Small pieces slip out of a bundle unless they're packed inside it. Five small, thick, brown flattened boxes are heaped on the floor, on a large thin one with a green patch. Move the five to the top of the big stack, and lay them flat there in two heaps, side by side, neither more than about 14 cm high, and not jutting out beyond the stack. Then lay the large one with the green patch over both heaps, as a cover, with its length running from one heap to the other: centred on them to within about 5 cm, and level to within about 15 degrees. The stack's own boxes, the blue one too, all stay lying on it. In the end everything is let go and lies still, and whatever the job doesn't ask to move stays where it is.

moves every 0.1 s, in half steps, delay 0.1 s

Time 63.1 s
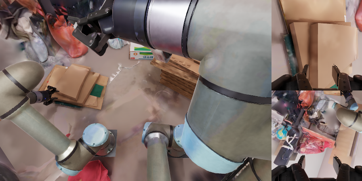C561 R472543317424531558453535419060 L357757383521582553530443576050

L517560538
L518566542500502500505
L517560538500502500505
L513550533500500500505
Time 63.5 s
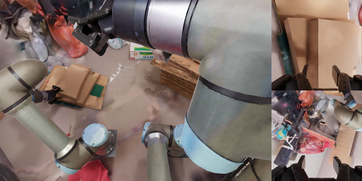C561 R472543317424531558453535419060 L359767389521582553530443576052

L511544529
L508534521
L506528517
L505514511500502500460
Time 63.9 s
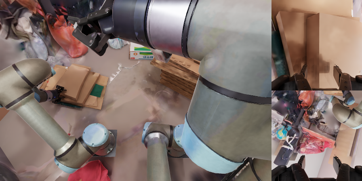C561 R472543317424531558453535419060 L361775394521582553530443576055

L503506506500502500460
L500500502500500500460
L500502498498500500462
L498504496498500500466
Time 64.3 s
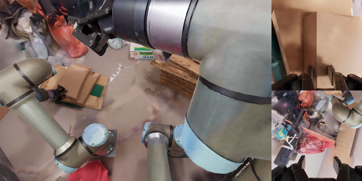C561 R472543317424531558453535419060 L362776395522582554531442576034

L500504496498500502467
L500494496496498502467
L500482496492498501490
L497472486490500501490
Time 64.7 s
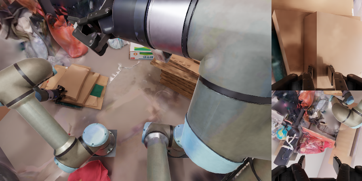C561 R472543317424531558453535419060 L362776395521583552531444577033

L496468478490500501490
L491478447
L489488421
L487496402502500500490
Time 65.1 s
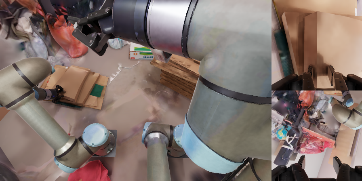C561 R472543317424531558453535419060 L361772389521585548531448580033

L489494405
L491494427
L495494451
L498496480
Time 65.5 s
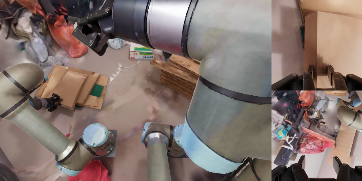C561 R472543317424531558453535419060 L359771373521585548531447579032

L499496490
hold
hold
hold
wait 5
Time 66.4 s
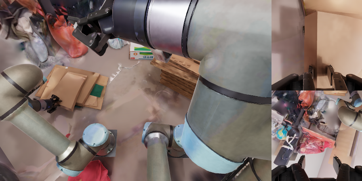C561 R472543317424531558453535419060 L359771371521585548531447579031

L500502500
L500504500
L500504500
L500506500
L500506500
L500508500
L502508500502500500514
L500510500
L500510500502500500516
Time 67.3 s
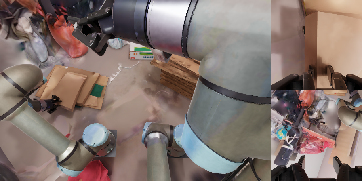C561 R472543317424531558453535419060 L359771371521585549531447579033

L500512500502500498510
L500510500508496497505
L498510500515492495500
L498510498529482493509
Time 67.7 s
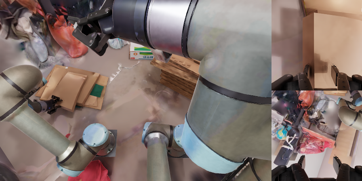C561 R472543317424531558453535419060 L359773371521583552529444577048

L496514498541476492506
L497516494551472489513
L496516496553470489508
L498514498547476488511
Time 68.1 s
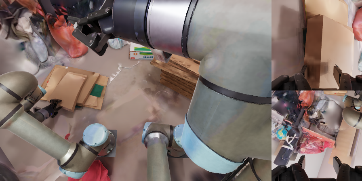C561 R472543317424531558453535419060 L358775371515565575515424563059

L498510502539482490500
L500506518537492493500
L505504533539496494500
L506494539539498496500
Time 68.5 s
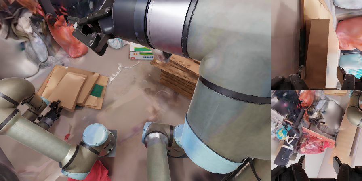C561 R472543317424531558453535419060 L357776373509541591505409541066

L507486533539500494500
L506482523529500495500
L504486516522502496500
L503494508510500499460
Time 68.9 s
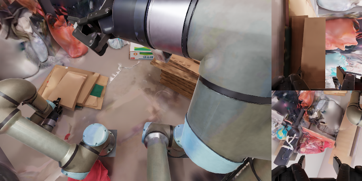C561 R472543317424531558453535419060 L358773378510520597502402520067

L502500504504500500460
L502504502498500500460
L500502502500500500460
L500502502500500500461
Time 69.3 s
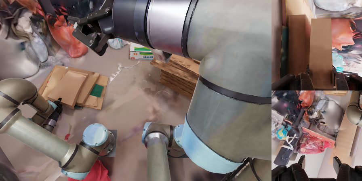C561 R472543317424531558453535419060 L358772379510518598502402517039

L502502502500500500461
L502502500500500500462
hold
hold
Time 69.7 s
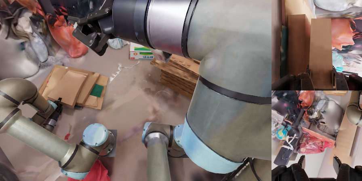C561 R472543317424531558453535419060 L358773379510517598502401517039

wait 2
L500488500
L500476500
L500442500
L500418502
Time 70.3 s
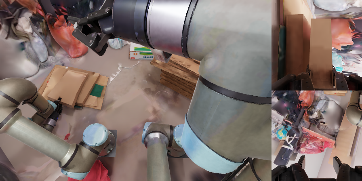C561 R472543317424531558453535419060 L359770379510517598502401517039

L511396507500502500490
L525392512
L556380523498504500490
L575374531496504498490
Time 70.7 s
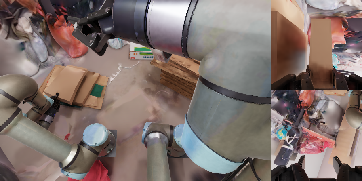C561 R472543317424531558453535419060 L362752380511517598502402517039

L591368537496506498490
L593370537
L595370537498504500490
L595370537498504498490
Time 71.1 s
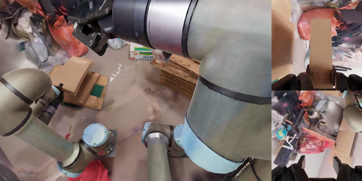C561 R472543317424531558453535419060 L378729386514519597501402520039

L593368537496506498490
L595368537498506498490
L595368537498506500490
L595370537498504498490
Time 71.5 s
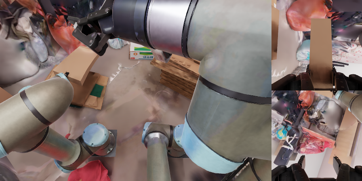C561 R472543317424531558453535419060 L395705393518521596500402522039

L595368537496504498490
L593368537498506498490
L595368537498506500490
L595370537498506498490
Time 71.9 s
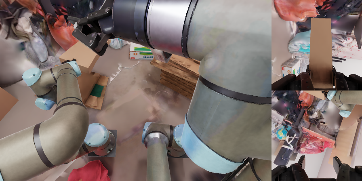C561 R472543317424531558453535419060 L413682400521523595499403524039

L601372540
L604378542498506498490
L612388547498506500490
L616394551498506498490
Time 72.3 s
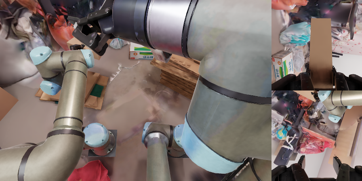C561 R472543317424531558453535419060 L431659407525525594499403526039

L623404554500506498490
L629412556500506498490
L635426561498508500490
L638436565498506498490
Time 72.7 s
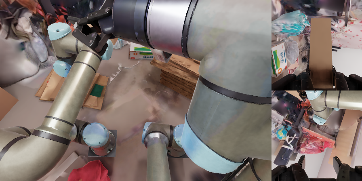C561 R472543317424531558453535419060 L454643417529525592500404527039

L640450568500506498490
L642458568500506498490
L644472570500508500490
L646478572500508500490
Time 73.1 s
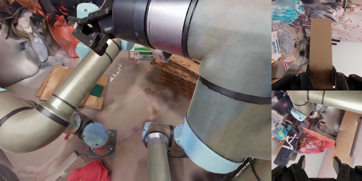C561 R472543317424531558453535419060 L480634430533526591500404527039

L648486572500506500490
L648486574500506500490
L648490574500506500490
L646492574500508500490
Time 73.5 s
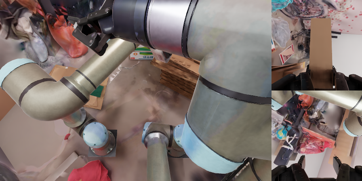C561 R472543317424531558453535419060 L507631443537526589502404528039

L640496566500506498490
L633500557500506498490
L611512533
L593522515
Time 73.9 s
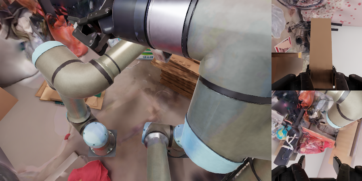C561 R472543317424531558453535419060 L532631455540526588503404528039

L573532495
L567536488
L558542477
L555546473
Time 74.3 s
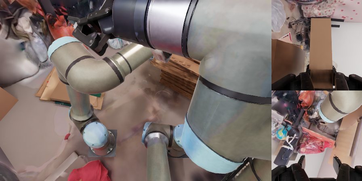C561 R472543317424531558453535419060 L546637454541526587503404528039

L551546471
L551546471
L540538476
L530528483
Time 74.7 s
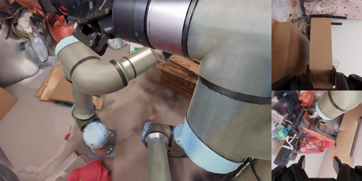C561 R472543317424531558453535419060 L555646449541526587503404528039

L515512493
L506504497
hold
hold
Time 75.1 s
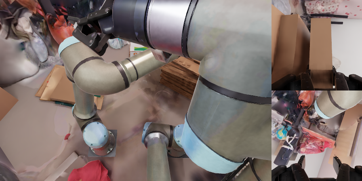C561 R472543317424531558453535419060 L558648448541526587503404528039

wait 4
L500498498
L498498496
L499500494
L499500494
L498500496
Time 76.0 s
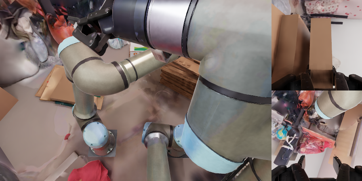C561 R472543317424531558453535419060 L558648447541526588502404528039

L498498496
L498500496
L499500494
L499500494
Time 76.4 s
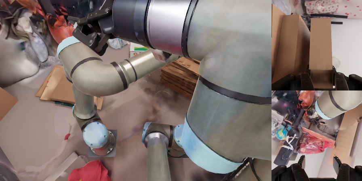C561 R472543317424531558453535419060 L557648446541526588502404528039

L499498494
L498500496
L498500496
L498500496
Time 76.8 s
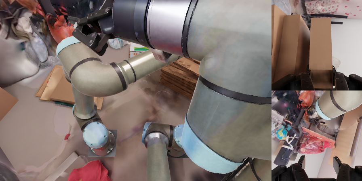C561 R472543317424531558453535419060 L557648445541526588502404528039

L499500494
L497500494
L499500494
L498500496
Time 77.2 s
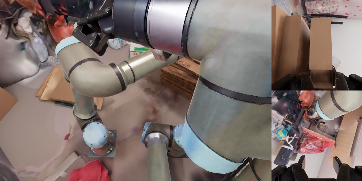C561 R472543317424531558453535419060 L557648444541526588502404528039

L498500496
L498502498
L500504498
L500506500
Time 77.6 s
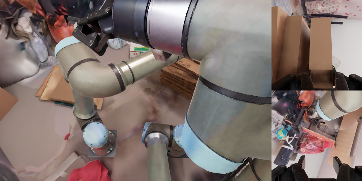C561 R472543317424531558453535419060 L557648443541526588502404528039

L500504500
L500504500
L500504500
L500506500
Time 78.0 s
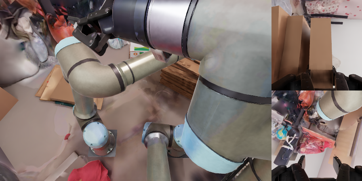C561 R472543317424531558453535419060 L557649443541526588502404527039

L500506500
L500506500
L500506500
L500506500
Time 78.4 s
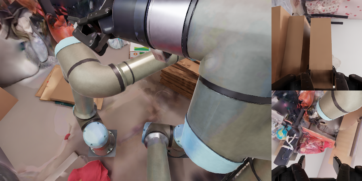C561 R472543317424531558453535419060 L557650443541526588502404527039

L500506500
L500506500
L500506500
L500506500
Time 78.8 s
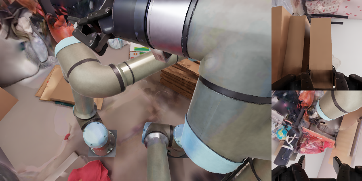C561 R472543317424531558453535419060 L556651443541526588502404527039

L500506500
L500506500
L500508500
L500500500
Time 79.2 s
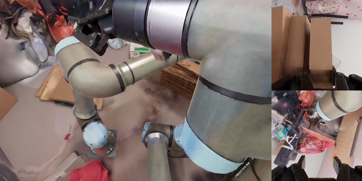C561 R472543317424531558453535419060 L556651443541526588502404527039

hold
hold
hold
hold
